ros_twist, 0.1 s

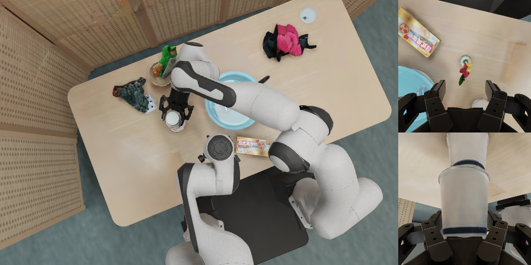R 491 221 155, -63 51 -59, -62 -78 -1, 63. L 323 100 228, 0 0 -100, -27 96 0, 60. Camera 325 154 1329, 7 -2 -100, -32 -95 -1

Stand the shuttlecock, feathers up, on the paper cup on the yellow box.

right_twist: {linear: {x: 0.003, y: 0.003, z: -0.009}, angular: {x: 0.00, y: 0.00, z: 0.00}}
right_gripper: {position: 0.063}
left_twist: {linear: {x: 0.000, y: 0.000, z: 0.000}, angular: {x: 0.00, y: 0.00, z: 0.00}}
left_gripper: {position: 0.060}
